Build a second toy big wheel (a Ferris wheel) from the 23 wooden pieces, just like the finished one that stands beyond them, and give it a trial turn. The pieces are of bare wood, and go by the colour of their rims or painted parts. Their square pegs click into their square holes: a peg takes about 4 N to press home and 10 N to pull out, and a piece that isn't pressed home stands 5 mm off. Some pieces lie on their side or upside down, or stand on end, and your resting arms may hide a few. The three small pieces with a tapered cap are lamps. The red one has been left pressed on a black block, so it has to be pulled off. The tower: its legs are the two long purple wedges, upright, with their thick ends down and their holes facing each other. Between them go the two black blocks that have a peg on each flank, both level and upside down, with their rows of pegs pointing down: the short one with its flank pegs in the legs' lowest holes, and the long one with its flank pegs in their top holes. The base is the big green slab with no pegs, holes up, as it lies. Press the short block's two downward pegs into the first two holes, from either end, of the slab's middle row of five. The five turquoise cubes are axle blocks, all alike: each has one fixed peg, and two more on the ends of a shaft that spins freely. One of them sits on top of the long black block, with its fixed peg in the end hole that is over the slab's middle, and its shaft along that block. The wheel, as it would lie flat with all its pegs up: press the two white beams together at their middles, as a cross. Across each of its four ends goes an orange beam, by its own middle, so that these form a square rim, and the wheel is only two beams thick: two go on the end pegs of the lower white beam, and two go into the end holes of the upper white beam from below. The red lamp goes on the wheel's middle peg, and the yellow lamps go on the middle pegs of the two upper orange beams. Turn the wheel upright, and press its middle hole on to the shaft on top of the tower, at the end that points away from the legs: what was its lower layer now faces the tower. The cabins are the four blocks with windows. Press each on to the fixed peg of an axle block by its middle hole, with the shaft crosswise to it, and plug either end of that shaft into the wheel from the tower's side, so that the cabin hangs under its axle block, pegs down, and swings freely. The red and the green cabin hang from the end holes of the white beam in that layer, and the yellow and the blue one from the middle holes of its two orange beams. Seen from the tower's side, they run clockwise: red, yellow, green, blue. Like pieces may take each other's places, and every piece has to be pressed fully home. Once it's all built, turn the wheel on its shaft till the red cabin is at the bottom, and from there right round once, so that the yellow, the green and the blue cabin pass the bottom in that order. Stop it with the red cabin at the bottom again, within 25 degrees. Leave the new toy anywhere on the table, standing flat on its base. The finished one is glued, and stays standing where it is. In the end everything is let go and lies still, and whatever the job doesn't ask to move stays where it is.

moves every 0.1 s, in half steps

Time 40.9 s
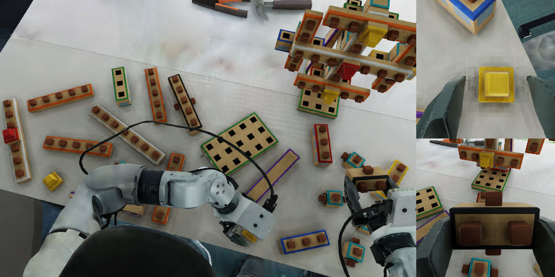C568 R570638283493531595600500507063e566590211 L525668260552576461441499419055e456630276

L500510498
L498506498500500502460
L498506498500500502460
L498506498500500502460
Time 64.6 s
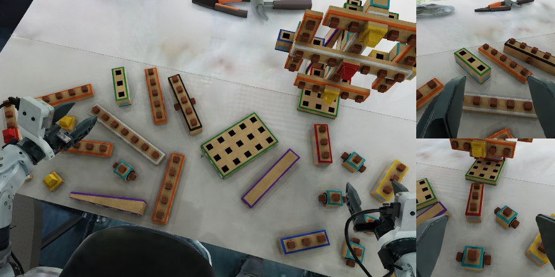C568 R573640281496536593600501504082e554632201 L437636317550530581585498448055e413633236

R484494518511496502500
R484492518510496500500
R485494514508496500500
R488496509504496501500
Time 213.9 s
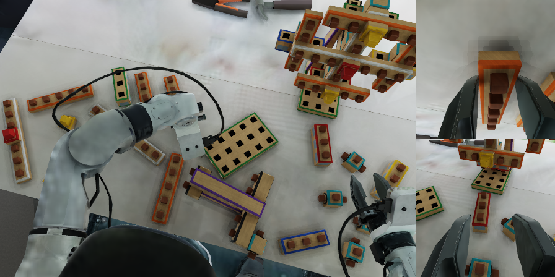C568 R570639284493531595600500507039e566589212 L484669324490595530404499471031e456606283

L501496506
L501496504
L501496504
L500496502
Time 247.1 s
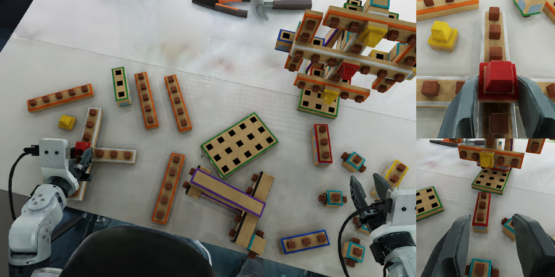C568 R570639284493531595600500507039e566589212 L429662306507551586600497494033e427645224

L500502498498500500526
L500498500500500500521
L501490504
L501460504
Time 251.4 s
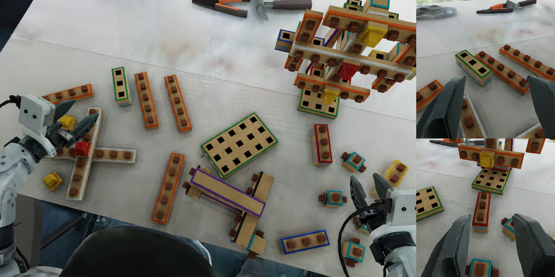C568 R570639283493531595600500507039e566589212 L438636319548529583587498450055e415635238

L511524530498482490500e518518516
L516530535495480489500e521522520
L523532538495480489500e526522525
L529536539493478487500e531524528
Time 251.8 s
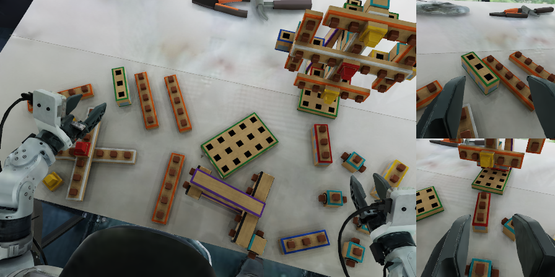C568 R570639284493531595600500507039e566589212 L439640326538528588592492462055e419639242

L537538539493476489500e534524531
L547538539492476490500e538522535
L557536536490478492500e541520538
L567534532489480494500e544516541
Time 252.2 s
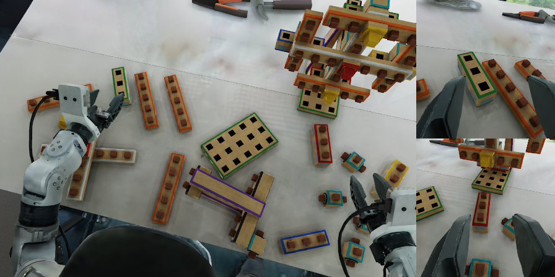C568 R570639284493531595600500507039e566589212 L446645333525529592597486478055e425642248

L574532527487480497500e548514541
L579528522488482501500e550510540
L583522514488486503500e550506540
L584514508491488506500e549502538
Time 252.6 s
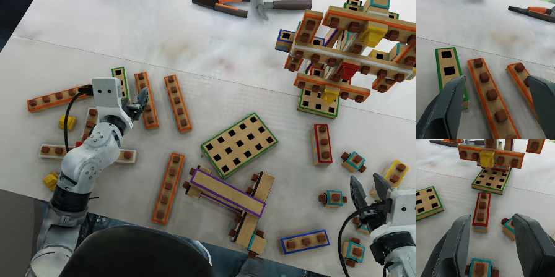C568 R570639284493531595600500507039e566589212 L458649338513535593599485491055e434644256

L584506502492490508500e551500536
L584498498494490510500e551496534
L580492492496492511500e548494532
L575490487499494513500e545492527
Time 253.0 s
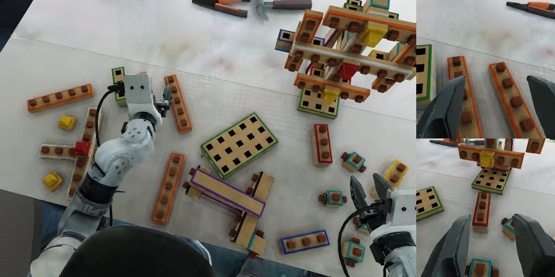C568 R570639284493531595600500507039e566589212 L470648338503538592600491500055e442643262

L566486485499496513500e540492524
L558484485501498512500e535490521
L550484487502500510500e530492516
L542486487502502508500e525494513
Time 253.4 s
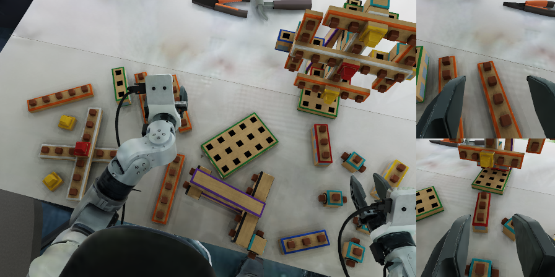C568 R570639284493531595600500507039e566589212 L477646337498539592600498504055e447642265

L533488491e518494508
L525490494e511496506
L521492495
L521492495
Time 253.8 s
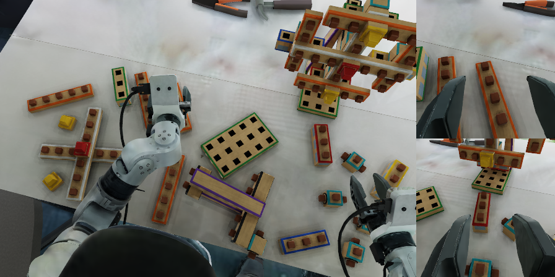C568 R570639284493531595600500507039e566589212 L478645336496538592600500505055e448642265

L521492495
L520492496
L514494497
L510494498
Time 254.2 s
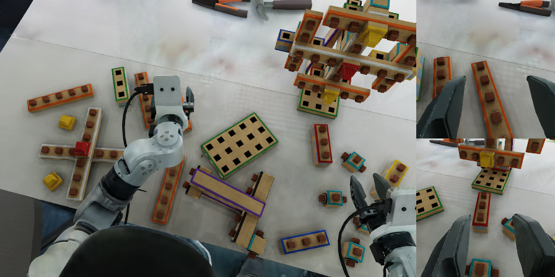C568 R570639284493531595600500507039e566589212 L480645336498538592600500503055e449641266

L506496499
hold
hold
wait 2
L498524500494488499500
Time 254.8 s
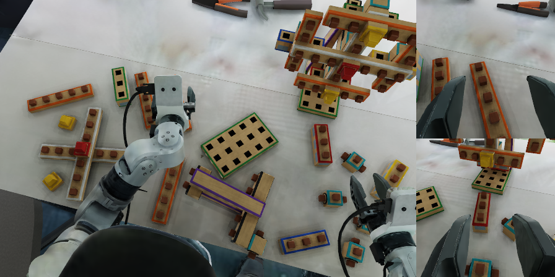C568 R570639283493531595600500507039e566589212 L481645335498538592600499503055e450642266

L498548500487478499500
L494560501484474500500
L488552503486476501500
L490542502490480502500
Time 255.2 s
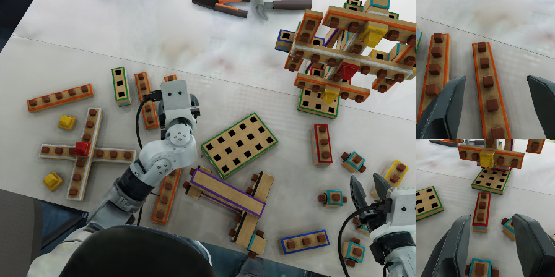C568 R570639283493531595600500507039e566589212 L481654335487547587599498515055e455642265

L491526504494486501500
L491520504496488501500
L494518501496490501500
L496520501494490501500
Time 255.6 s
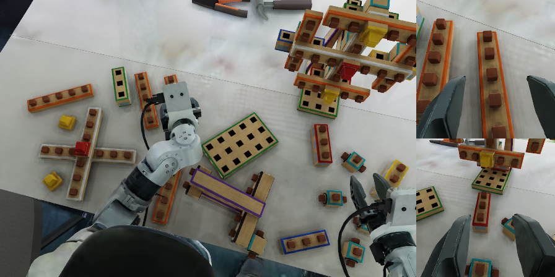C568 R570639283493531595600500507039e566589212 L481658335482550585598499522056e457642264

L494518501496490501500
L495516503496490501500
L494516501496490501500
L496516501496492501500
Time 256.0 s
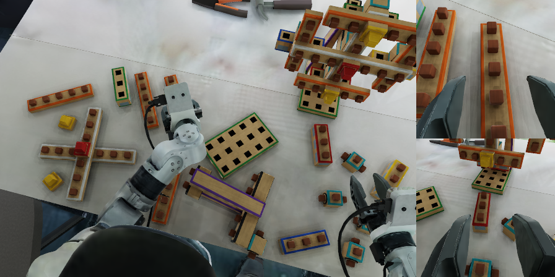C568 R570639283493531595600500507039e566589212 L481661335478553582596499526056e459642264

L496510501498494502500
L497502503
hold
hold
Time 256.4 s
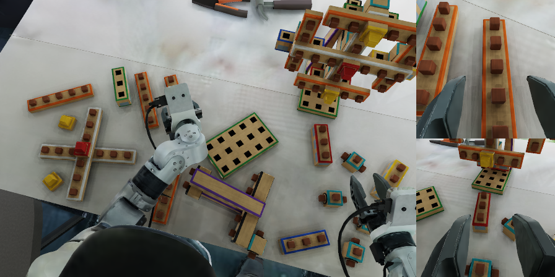C568 R570639283493531595600500507039e566589212 L480662335476554581596500529056e460641265

hold
L500510508487498497500
L501520514476498493500
L502526510474500492500
L499528506483500496500
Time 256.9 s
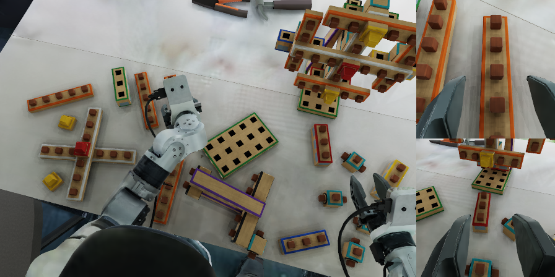C568 R570639283493531595600500507039e566589212 L480664338476562575595501530056e462638268

L499522506491502498500
L498518511
L499514513
L495512513
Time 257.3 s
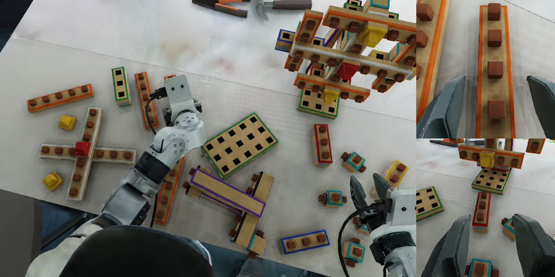C568 R570639283493531595600500507039e566589212 L480668339477565573596500529056e462637269

L493510514
L492508512
L494502510
L495500505
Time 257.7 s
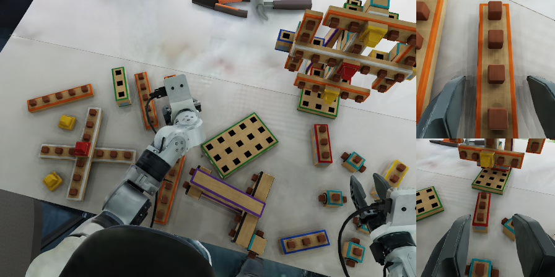C568 R570639284493531595600500507039e566589212 L480669340477565573596500529056e463636270

L495496505502500500460
L497496505502500500460
L497496503500500500460
L498498502500500500470
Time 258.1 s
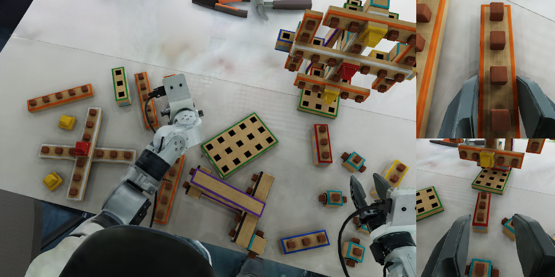C568 R570639284493531595600500507039e566589212 L479669340477565573595500530031e462636270

L500498502500500500470
L500498502500500500470
hold
hold
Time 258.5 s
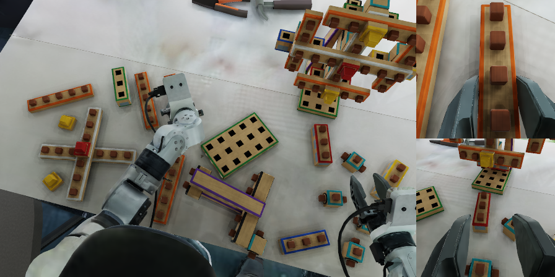C568 R570639284493531595600500507039e566589212 L479669341477565573596500530031e462636270

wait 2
L506478499500506500490
L510456498500510500490
L524462497502524500490
L535482492500536500490
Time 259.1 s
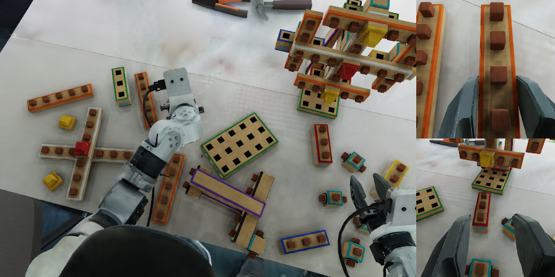C568 R570639284493531595600500507039e566589212 L481663341484564575598500521031e460636271

L541496491500544500490
L546502488498548500490
L544504488498548500490
L544506488498548500490
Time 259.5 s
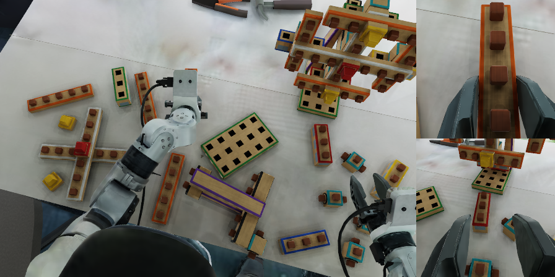C568 R570639284493531595600500507039e566589212 L488663340505564577600500494031e456636272

L544506486498546500490
L544504486498546498490
L546500488498546498490
L545500490498546498490
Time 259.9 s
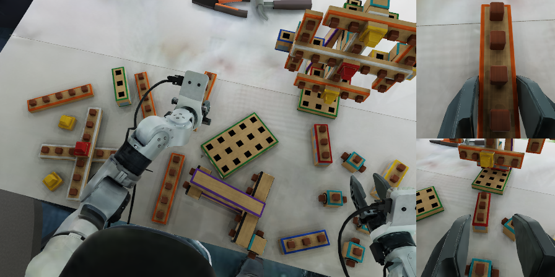C568 R570639283493531595600500507039e566589212 L496663338527564572594500466031e453633273

L543504489498546500490
L537506490498544502490
L537506490500544500490
L537504492500542500490
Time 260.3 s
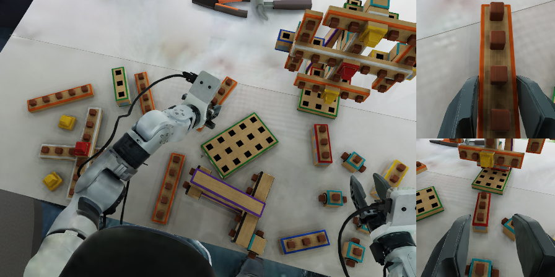C568 R570639283493531595600500507039e566589212 L504663336546565561580499440031e452629276

L533504493500540500490
L530504495500536500490
L518504498500526500490
L508508500500516500490
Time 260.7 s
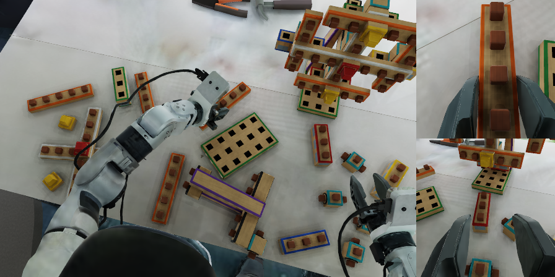C568 R570639283493531595600500507039e566589212 L509664335557565550566499425031e454626278

L508512500500512500490
L509512502500508500490
L509512502500508498490
L506512501500508498490
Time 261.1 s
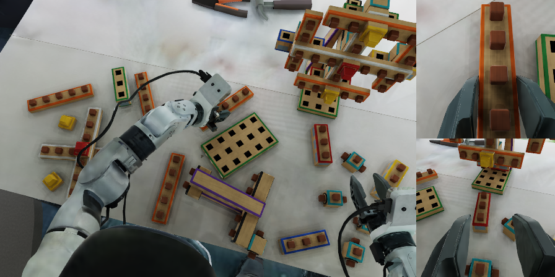C568 R570639283493531595600500507039e566589212 L510666335560565546561499421031e455625278

L506510501502506498490
L505504503
L505498503
hold
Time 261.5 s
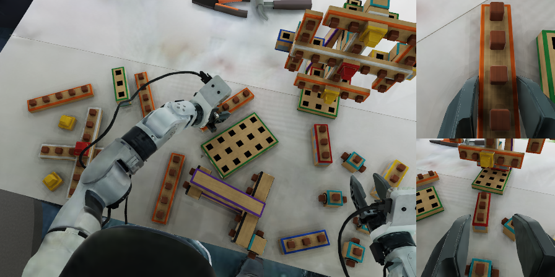C568 R570639283493531595600500507039e566589212 L510668335561565545560499420031e456626278

L502498502
L502498502
L504496501
hold
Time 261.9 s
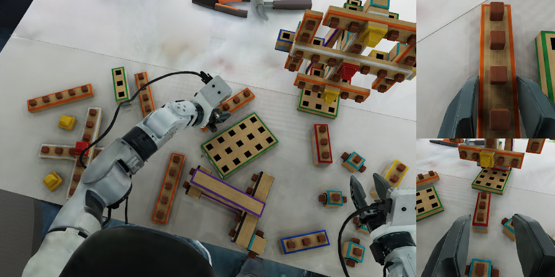C568 R570639283493531595600500507039e566589212 L511668335562565545560499420031e456626278

hold
hold
hold
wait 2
L496504499498500502490
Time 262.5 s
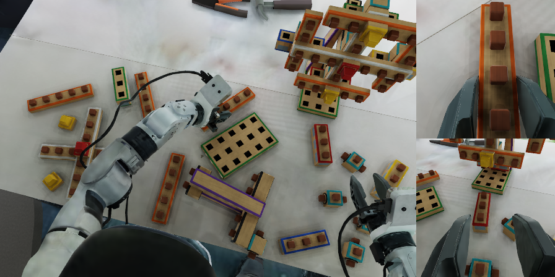C568 R570639283493531595600500507039e566589212 L511667335562564545560499420031e456626278

L493508495497500503490
L493512497
L496512499
L496512499
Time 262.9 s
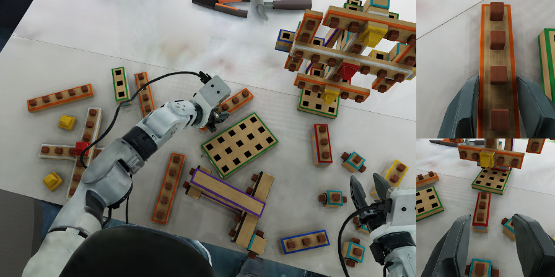C568 R570639283493531595600500507039e566589212 L510668335561566545560498420031e456626278

L498508498
L499506496
L497508497
L499506496
L499506496
